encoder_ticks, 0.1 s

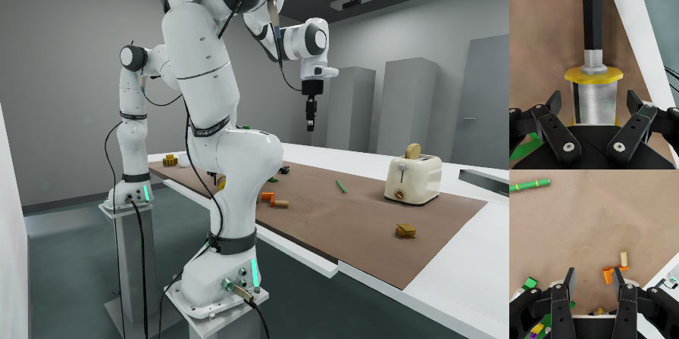R joints 14 -26 -2 -130 -1 104 70, 408 -313 272, 1 0 -100, -82 -57 -1, 48. L joints -30 4 -39 -135 3 138 49, 214 -49 39, -2 -1 -100, -90 44 2, 83. Camera -346 -914 327, 62 75 -22, 77 -64 0
2209,1751,2021,572,2039,3229,2842,48,1705,2095,1601,517,2079,3619,2606,83

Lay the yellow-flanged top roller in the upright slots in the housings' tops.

2209,1751,2021,572,2039,3229,2842,48,1701,2107,1604,504,2109,3643,2572,83
